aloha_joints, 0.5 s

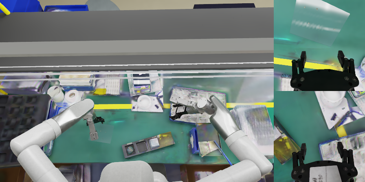R joints 62 70 -78 -92 41 26 48, 446 -260 180, 24 52 -82, 91 -41 0, 69. L joints -94 40 122 -87 15 -32 -56, 426 224 118, 0 0 -100, -17 99 0, 69. Camera 49 -35 1315, 44 -1 -90, -7 -100 -2
[-1.646, 0.690, 2.134, -1.514, 0.264, -0.557, -0.972, 0.99, 1.085, 1.229, -1.360, -1.597, 0.713, 0.445, 0.842, 0.99]

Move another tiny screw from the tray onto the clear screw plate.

done
